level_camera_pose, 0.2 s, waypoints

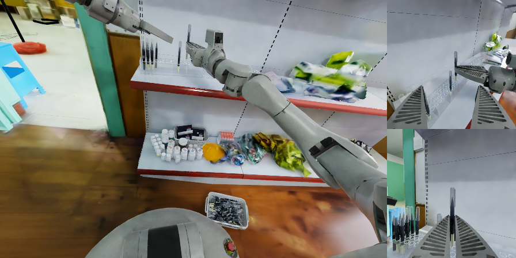R 5 171 751, -46 -1 89, 89 0 46, 8. L -112 136 672, 62 41 66, 73 0 -68, 119. Base. Head -14 42. Camera 1047, 9 65 75, 99 -14 0
R501543438454499589589500546008 L472534418562541566573500432119 B500500500 E500500

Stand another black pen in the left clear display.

R502545438455496589589500545000 E500499
